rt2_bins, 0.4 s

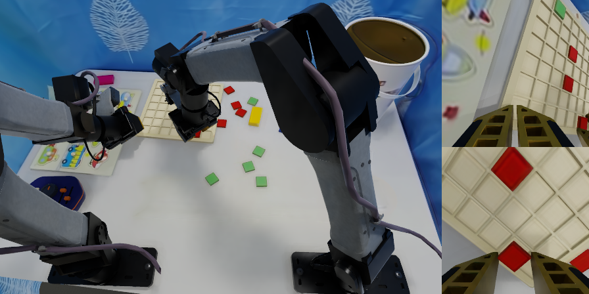R 316 79 22, 14 12 -98, 62 -78 0, 32. L 328 232 20, 58 -33 -74, 20 -83 52, 2. Camera -79 -21 555, 55 5 -84, 4 -100 -4

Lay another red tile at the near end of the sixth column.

0 128 128 130 128 127 128 128 128 128 128 128 128 128 250
